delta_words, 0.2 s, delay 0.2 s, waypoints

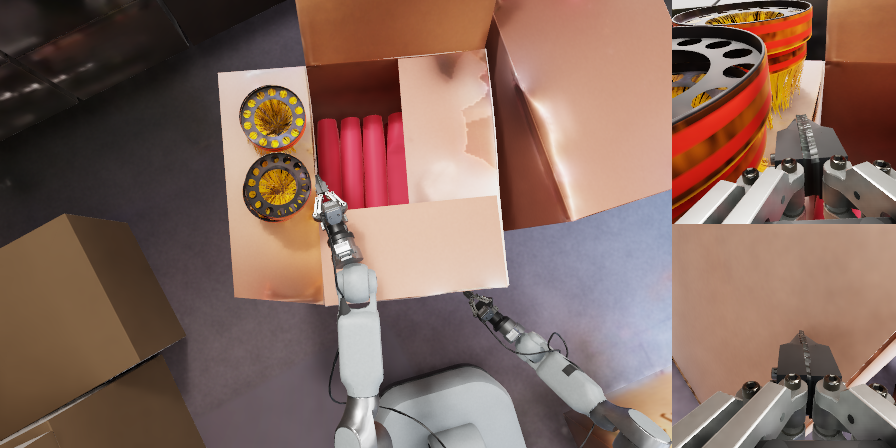R 463 1390 -124, -64 37 67, 59 -32 74, 0. L -48 963 198, -33 26 91, 94 0 34, 0. Camera 1794, 0 100 8, 100 0 0

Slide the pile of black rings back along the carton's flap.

R right 0 tipaway 0 L left 8 near 2 tipaway 0
